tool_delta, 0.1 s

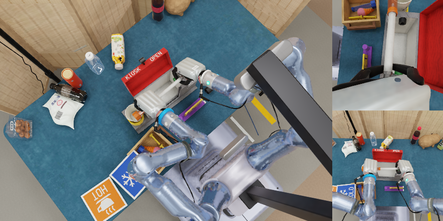R 59 1060 358, -30 91 -30, -69 0 72, 0, tips -2 89 125, 1 115 131, -11 89 83, -29 88 79, -49 93 78. L -65 1056 255, -9 99 11, -62 -15 77, 21, tips 8 72 133, 10 117 139, 16 85 84, 33 86 78, 51 92 73. Camera 1292, 1 98 22, 100 -1 0

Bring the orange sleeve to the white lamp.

R499500502i500500500r500500500 L500500500500500500479t500500500i500500500r500500500l500500500
